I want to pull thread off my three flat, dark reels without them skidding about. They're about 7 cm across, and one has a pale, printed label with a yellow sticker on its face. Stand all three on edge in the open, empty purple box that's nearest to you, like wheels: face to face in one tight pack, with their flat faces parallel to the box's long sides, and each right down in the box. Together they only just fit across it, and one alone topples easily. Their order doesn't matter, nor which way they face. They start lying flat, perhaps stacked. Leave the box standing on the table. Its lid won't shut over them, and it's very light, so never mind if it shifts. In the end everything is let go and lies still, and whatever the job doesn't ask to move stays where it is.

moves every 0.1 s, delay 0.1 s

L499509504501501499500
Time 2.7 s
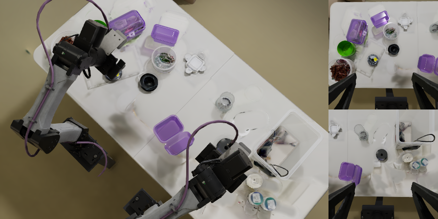C576 R545768277529590533572502430090 L457769364534588534571500429090

L498518508503501498500
L494530509503502498500
L493534509503502497500
L493534509504503497500
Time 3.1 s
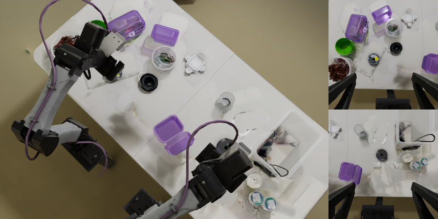C576 R545768277529590533572502430090 L454777365532589533572501430090

L498521508504503496500
L499521509504503496500
L499523510505503496500
L495534508503503496500
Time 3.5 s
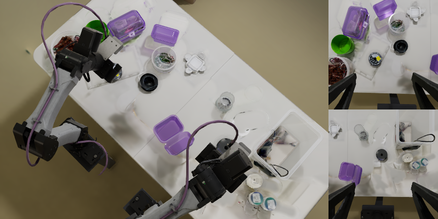C576 R545768277529590533572502430090 L451788367532588534572501430090

L497525506503503497500
L497524508504503496500
L498525510505504496500
L494534509504503496500
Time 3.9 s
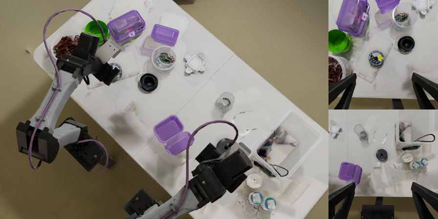C576 R545768277529590533572502430090 L448799368532588534572501430090

L497525507503503497500
L498524509504503496500
L499526510504503496500
L496536509502503497500
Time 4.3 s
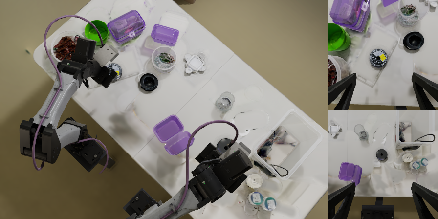C576 R545768277529590533572502430090 L445810370533588535572501430090

L498530507501503497500
L500524507502503497500
L501518507503503497500
L501519505502503497500
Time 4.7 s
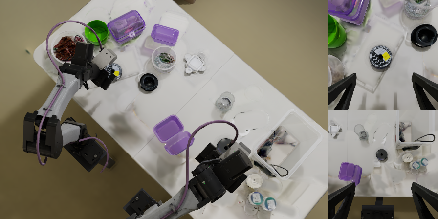C576 R545768277529590533572502430090 L442820371533588535572501430090

L501518504501503497500
L501514503501502497500
L502511502501502497500
L503507501501502497500
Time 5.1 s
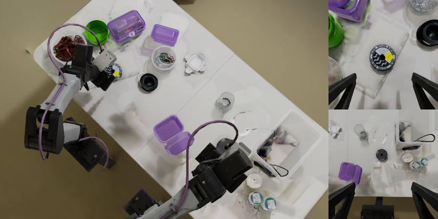C576 R545768277529590533572502430090 L441826372533588535571501430090

L503508500500502497500
L503509499499502497500
L502511498499502498500
L501511497498502498500
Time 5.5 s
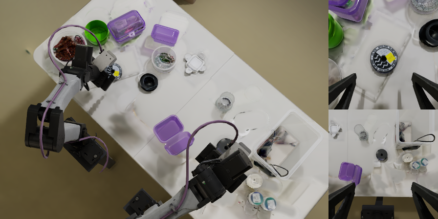C576 R545768277529590533572502430090 L441828373533587536571502430090

L502508498499502498500
L502505498499502498500
L503503497499502497500
L503503497499502497500
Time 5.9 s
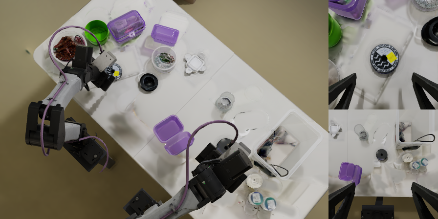C576 R545768277529590533572502430090 L440829373533587536571502430090

L503503496498501498500
L503503496498501498500
L503503496
L502503496
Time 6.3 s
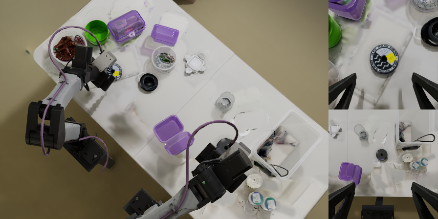C576 R545768277529590533572502430090 L441830373534587536571501429090

L501502497
L501500499
hold
hold
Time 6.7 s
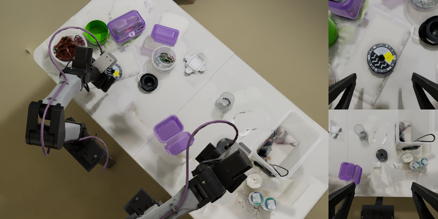C576 R545768277529590533572502430090 L441830372536587534570499429090

L500509503
L499519506502500500500
L502525508
L504522510502500500500
L507514515504500499500
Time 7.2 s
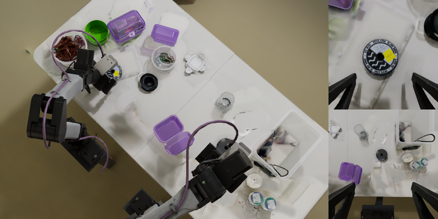C576 R545768277529590533572502430090 L441837372535588532570498429090

L507508517504500499500
L506507513503500500500
L505506510
L506502511
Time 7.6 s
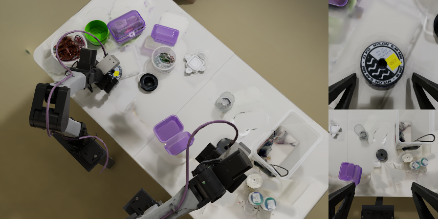C576 R545768277529590533572502430090 L442842374536588532570498428090

L507500512503498500500
L507499512
L506498514503498500500
L503497513502498500500
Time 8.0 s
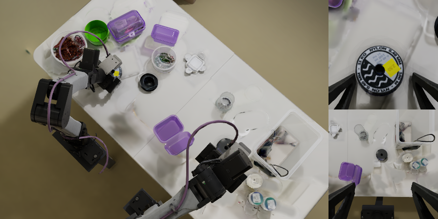C576 R545768277529590533572502430090 L445844375537587532569498428090

L502496512503498501500
L501494511503498501500
L501495509502498501500
L500496509502498501500
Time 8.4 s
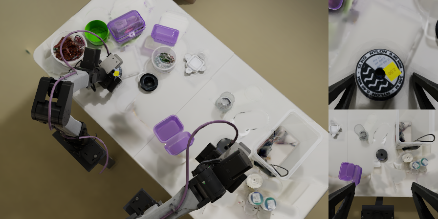C576 R545768277529590533572502430090 L445844376537587532569498428090

L500495509502498501500
L500496507
L499498504
L499500502
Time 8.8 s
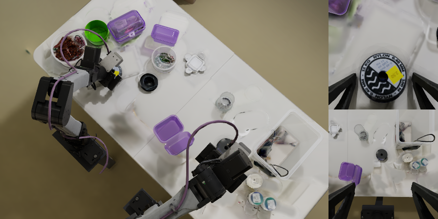C576 R545768277529590533572502430090 L445843378536587534570499429090

hold
hold
hold
hold
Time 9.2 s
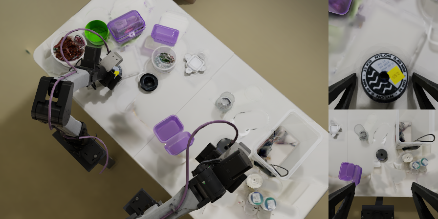C576 R545768277529590533572502430090 L445843378535587534570499429090

L500500500500500500466
L500500500500500500466
L500500500500500500483
L500500500500500500486
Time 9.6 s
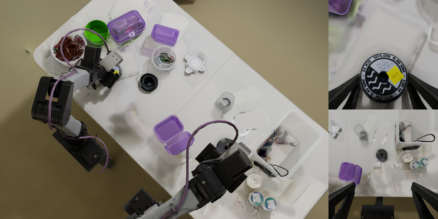C576 R545768277529590533572502430090 L445843378535587534570499429071

L500500500500500500486
L500500500500500500486
L499493497499500500490
L499486494497500501490
L505471495499501500490
L512458497501502500490
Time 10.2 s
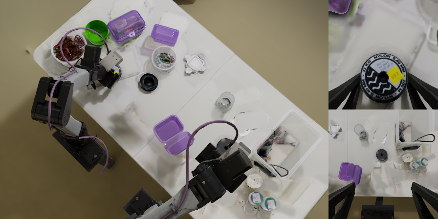C576 R545768277529590533572502430090 L445841378535588533570499429071

L525464492501506499490
L531479485499507500490
L529494479497507501490
L519500482496504501490
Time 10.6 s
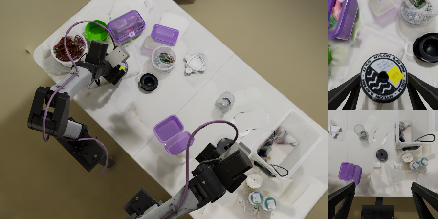C576 R545768277529590533572502430090 L454831377539586534564501424071

L514497489498502501490
L513495493500502500490
L514494494500503500490
L512495495
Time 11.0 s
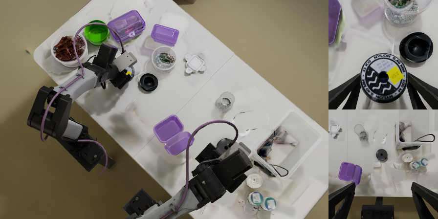C576 R545768277529590533572502430090 L460831373540587529561499420071

L509496497500501500490
L508497497500501500490
L507498496500501501490
L508498496500502501490
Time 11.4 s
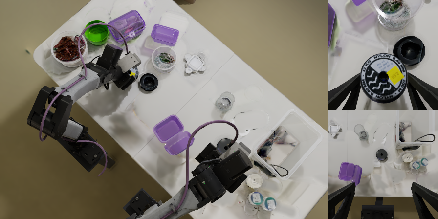C576 R545768277529590533572502430090 L464830372541587529558499419071

L507498497
L504499498
L501500498
hold
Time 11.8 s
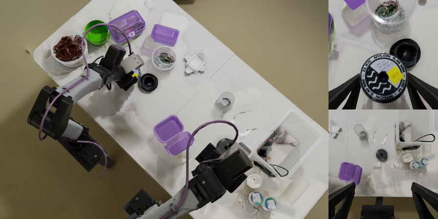C576 R545768277529590533572502430090 L466829372541587528557500418071

hold
hold
L507501497
L514503496500499500490
L526504493
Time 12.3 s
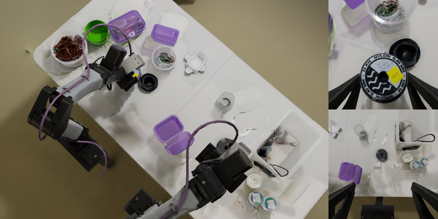C576 R545768277529590533572502430090 L467830371541587528557500418071

L531504494
L532502497502498498490
L525500502503497498490
L518502504503497498490
